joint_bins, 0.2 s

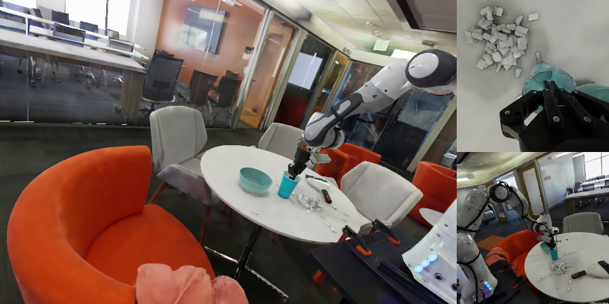R joints -1 40 -1 -116 3 156 -14, 588 -26 104, 0 0 -100, -13 99 0, 9. Camera -75 892 558, 75 -56 -37, -48 -83 30

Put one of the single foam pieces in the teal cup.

128 128 128 128 128 128 128 8
